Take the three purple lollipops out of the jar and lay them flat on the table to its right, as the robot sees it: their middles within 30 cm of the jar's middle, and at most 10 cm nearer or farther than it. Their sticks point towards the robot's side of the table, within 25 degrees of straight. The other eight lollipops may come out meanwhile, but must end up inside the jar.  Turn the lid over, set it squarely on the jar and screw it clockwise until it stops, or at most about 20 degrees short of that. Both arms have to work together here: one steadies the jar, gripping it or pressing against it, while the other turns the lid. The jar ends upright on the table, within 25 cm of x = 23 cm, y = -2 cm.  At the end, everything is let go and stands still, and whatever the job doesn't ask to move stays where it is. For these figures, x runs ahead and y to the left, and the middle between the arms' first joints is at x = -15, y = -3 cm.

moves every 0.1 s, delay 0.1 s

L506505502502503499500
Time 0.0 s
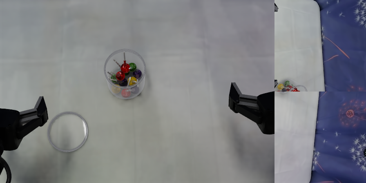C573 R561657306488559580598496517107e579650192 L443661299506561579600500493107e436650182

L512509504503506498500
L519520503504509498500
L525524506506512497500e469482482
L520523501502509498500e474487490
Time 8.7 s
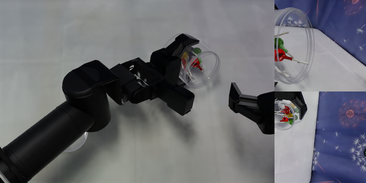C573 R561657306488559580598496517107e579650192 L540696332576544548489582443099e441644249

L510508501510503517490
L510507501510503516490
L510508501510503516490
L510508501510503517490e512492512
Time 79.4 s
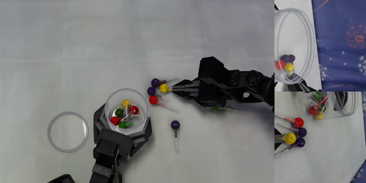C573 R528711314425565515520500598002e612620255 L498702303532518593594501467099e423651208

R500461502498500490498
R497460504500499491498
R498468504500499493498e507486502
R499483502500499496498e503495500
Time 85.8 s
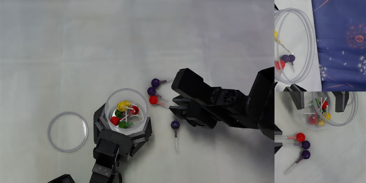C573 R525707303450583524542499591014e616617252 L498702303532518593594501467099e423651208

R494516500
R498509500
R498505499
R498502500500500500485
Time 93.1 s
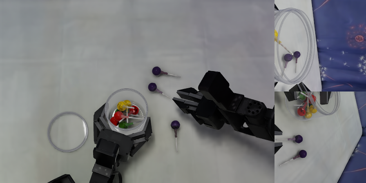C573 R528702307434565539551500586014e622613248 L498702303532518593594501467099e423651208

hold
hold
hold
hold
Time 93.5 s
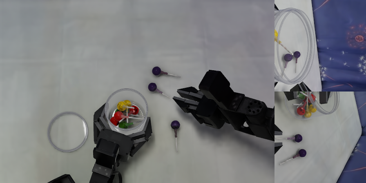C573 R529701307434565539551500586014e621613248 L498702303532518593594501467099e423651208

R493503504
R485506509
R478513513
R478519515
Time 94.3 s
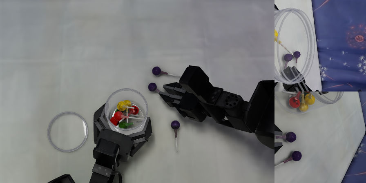C573 R521710313435565539551500586014e613621253 L498702303532518593594501467099e423651208

R498501499501500501486
R497500499501500501486
R498501499500500500493
hold
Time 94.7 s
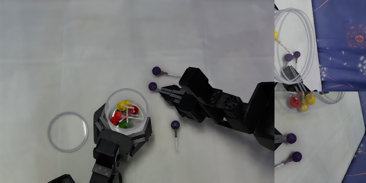C573 R520711313434564540552500586002e612621253 L498702303532518593594501467099e423651208

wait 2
R500496499
R500491499
R500479501500505500498
R500469503500510500498
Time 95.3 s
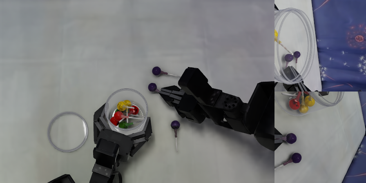C573 R521708312437565541554500584002e614620253 L498702303532518593594501467099e423651208

R498471502501510501498
R498479501501508501498e506499491
R499490499500504501498e503502493
R499496500
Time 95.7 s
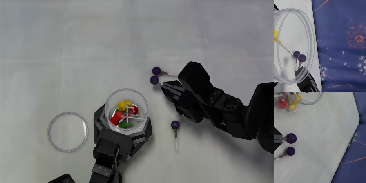C573 R520700313441565548563499578002e616618251 L498702303532518593594501467099e423651208

hold
R500498501
R500498501
R500498501
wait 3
R502500495500504500498
R505500490500508500498
R508501480499513500498
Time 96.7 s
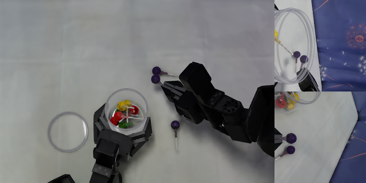C573 R521700312444564552567499574002e617619249 L498702303532518593594501467099e423651208

R511501475500517500498
R511502471499518501498
R511502470498519501498
R511503471499519501498
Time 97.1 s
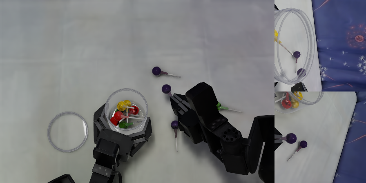C573 R526699304459564565584499554002e619621243 L498702303532518593594501467099e423651208

R511505471499518501498
R510507470498518500498
R509507470499518501498
R508507470499517501498e492519476
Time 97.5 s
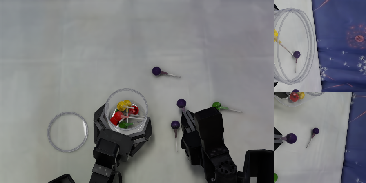C573 R533700293481564575597499525002e618627234 L498702303532518593594501467099e423651208

R509509470498517500498e490519475
R506513479499513501498
R502519486500507501498
R502521494500503500498
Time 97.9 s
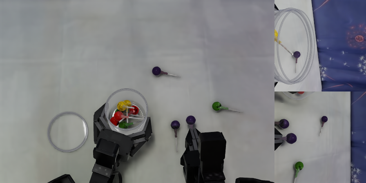C573 R537704285494564576600500507002e615632228 L498702303532518593594501467099e423651208

R500520497
R499512499
R498506499
R498500500500500500514
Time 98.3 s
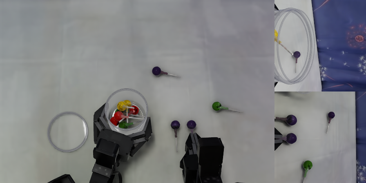C573 R537711284496565576600500505002e613635226 L498702303532518593594501467099e423651208

R498498500500500500511
R498483501501499500508
R499469502
R499473512506494501500
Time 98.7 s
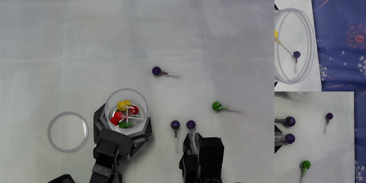C573 R537707284496565576600500505012e614634226 L498702303532518593594501467099e423651208

R498483520511490502500
R502494523513488501500e506495497
R502499525514487500500e503498497
R504502525514488500500
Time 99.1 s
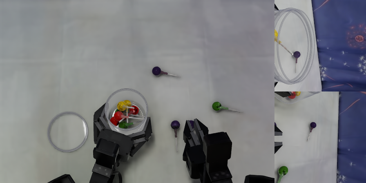C573 R535700292481551584598501521012e617630227 L498702303532518593594501467099e423651208

R503502525514488500500
R502502526514488500500
R500501527514488501500
R501501525512487500500
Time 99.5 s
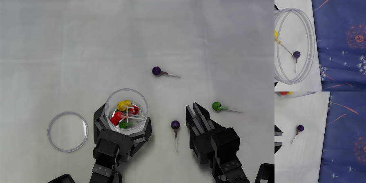C573 R535700301465533587592497538012e617631228 L498702303532518593594501467099e423651208

R501501523509486499500
R501501520502485496500
R500501517496485494500
R502499516494484493500
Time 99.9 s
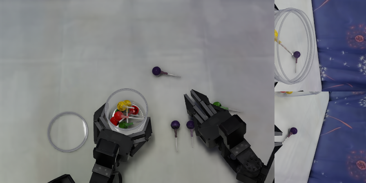C573 R535701309447529580582492557012e616630233 L498702303532518593594501467099e423651208

R500498514494483493500
R501497515495484492500
R500498515494484493500e505488511
R500498515494484493500e502490512
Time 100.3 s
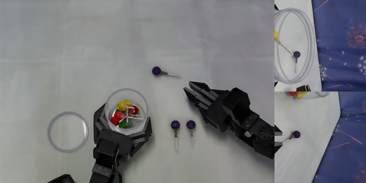C573 R535702313433542561564491576012e620623239 L498702303532518593594501467099e423651208

R502498517494485493500
R503498517494484492500
R502498516495486493500
R500498512497491496500
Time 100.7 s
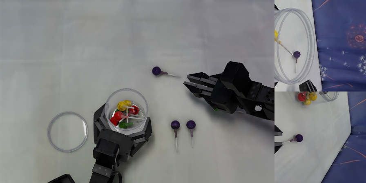C573 R535702318426554539543494590012e620619244 L498702303532518593594501467099e423651208

R499500509498492496500
R500501506497492496500
R499499508497492497500
R500501508497492496500
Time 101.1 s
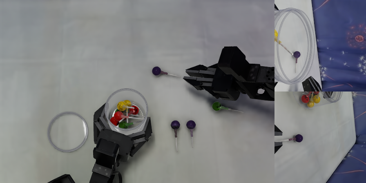C573 R535701321425560527532497595012e618618249 L498702303532518593594501467099e423651208

R500501508497493496500
R500500508497493496500
R500500505498495497500
R499500504
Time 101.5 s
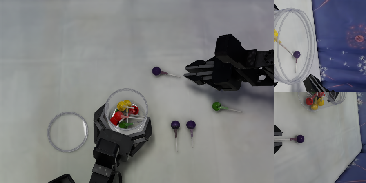C573 R535701323425564517522500598012e615618254 L498702303532518593594501467099e423651208

R500501501
hold
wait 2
R492504501
R484508503500500498500
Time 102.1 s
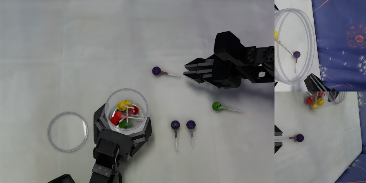C573 R534702324426565516521500598012e613618255 L498702303532518593594501467099e423651208

R478515505
R477520506500500498500
R485519503
R494516500
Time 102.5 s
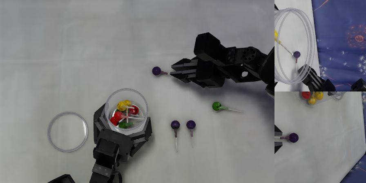C573 R526708326428567516521499598012e608622258 L498702303532518593594501467099e423651208

R500511500
R499506499
R499502500500500501487
R500501499500500501487
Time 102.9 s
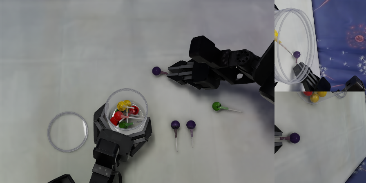C573 R526711326428567516521499598009e605624259 L498702303532518593594501467099e423651208

R500501499499500500495
hold
hold
hold
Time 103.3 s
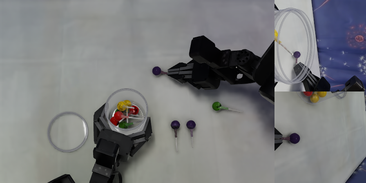C573 R526711326428567516521500598002e605624259 L498702303532518593594501467099e423651208

R500495500
R500490500
R501478501501505500498
R501470503501510500498
R500473501501509501498
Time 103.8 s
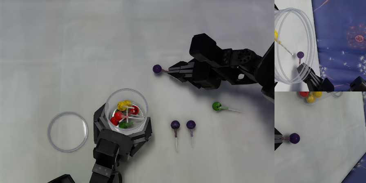C573 R526706326429568519526500596002e608622258 L498702303532518593594501467099e423651208

R499480501501508501498e511496490
R500491500500505500498e506500493
R500497499
hold
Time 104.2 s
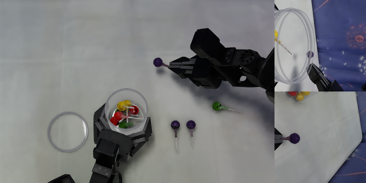C573 R525700326431567526535500594002e613619255 L498702303532518593594501467099e423651208

hold
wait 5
R500500498501504500498
R500500496501508500498
R500501489499513501498
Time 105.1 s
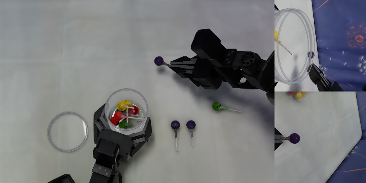C573 R526700326433567531541499591002e614620253 L498702303532518593594501467099e423651208

R501500487500517501498
R501501485500518500498
R500501485499518501498
R499501485499518501498
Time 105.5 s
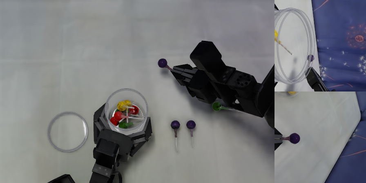C573 R527700322442566547562498579002e616621248 L498702303532518593594501467099e423651208

R500502485500518501498
R499502484500518501498
R499502484500519501498
R496503485500518502498e491520482
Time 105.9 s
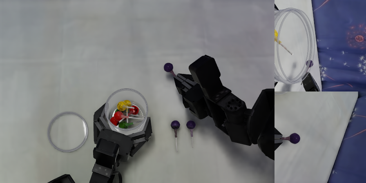C573 R529700317460566564584498554002e616626242 L498702303532518593594501467099e423651208

R496504485499518502498e489522482
R498505485499519502498
R497504485500519502498
R497505485500519501498
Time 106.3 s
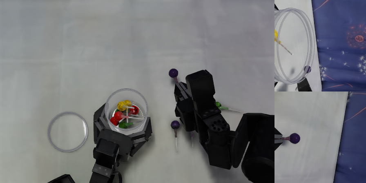C573 R529701313477565572595499532002e613632236 L498702303532518593594501467099e423651208

R497505485500518501498
R497509489500514501498
R498515492500511501498
R499519496500506501498
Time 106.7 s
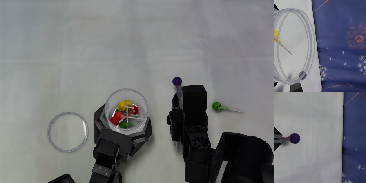C573 R529705308495564576600500507002e606640231 L498702303532518593594501467099e423651208

R499522498
R500515499
R499508499
R498503500500500500514
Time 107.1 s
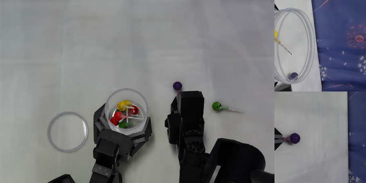C573 R529711307496565576600500505002e603642229 L498702303532518593594501467099e423651208

R498501500500500500511e497503496
R498486500500500500508e503499496
R499473499
R503472501498505504500
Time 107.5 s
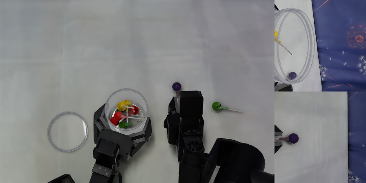C573 R529706307497565576600500505012e603642228 L498702303532518593594501467099e423651208

R507479501496509506500
R509489500495512508500
R511497499493514509500
R512501498492515510500
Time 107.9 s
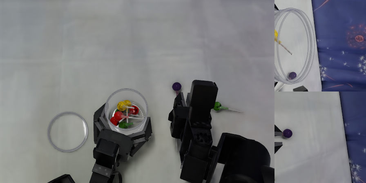C573 R533701306502572570599510487012e605641226 L498702303532518593594501467099e423651208

R510499499493516510500e493507488
R511500499493516509500e492507487
R510501499493516510500
R511500499493516510500
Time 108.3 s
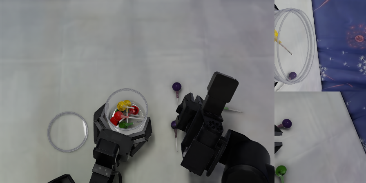C573 R538701306506579561592519466012e603643223 L498702303532518593594501467099e423651208

R511500499493516510500
R511500499494515509500
R510500499493515509500
R508500499493516510500
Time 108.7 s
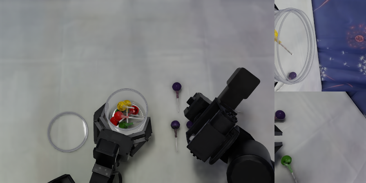C573 R543702305508587549577526442012e601645220 L498702303532518593594501467099e423651208

R508499500493516510500e488507492
R507500499493516510500
R508500500493516510500
R507501499493516509500
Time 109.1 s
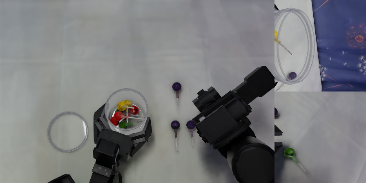C573 R546702305505593537557528423012e597647218 L498702303532518593594501467099e423651208

R508501500493516509500
R507501499493516510500
R509500500493516509500
R508501499492516509500
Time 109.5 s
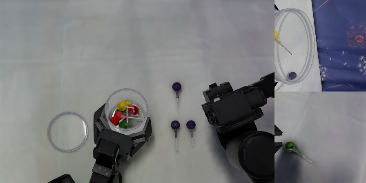C573 R550702304500597526535524409012e593649217 L498702303532518593594501467099e423651208

R507501500493516510500
R507500501493516510500
R508501499492516509500e499500506
R508500500493516509500e502499508
